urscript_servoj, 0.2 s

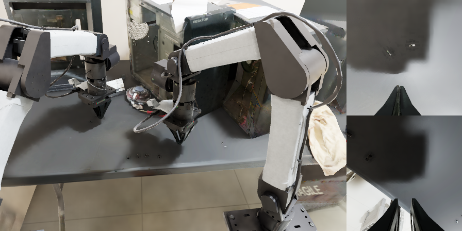R joints 36 103 72 -62 0 -11, 249 -130 63, -4 -3 -100, 72 -69 -1, 16. L joints -26 137 119 -76 0 -73, 404 116 40, -6 3 -100, 74 -67 -7, 2. Camera -259 -1 553, 77 -15 -62, -14 -99 7
servoj([0.6262, 1.7993, 1.2546, -1.0789, -0.0044, -0.1842]) # right
rq_move(213) # right
servoj([-0.4525, 2.3946, 2.0768, -1.3210, -0.0059, -1.2827]) # left
rq_move(249) # left

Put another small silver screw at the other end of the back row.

servoj([0.3762, 1.6555, 1.1411, -1.0621, 0.0066, -0.9147]) # right
rq_move(215) # right
servoj([-0.5963, 2.1972, 1.8761, -1.2643, -0.0070, -1.0179]) # left
rq_move(255) # left
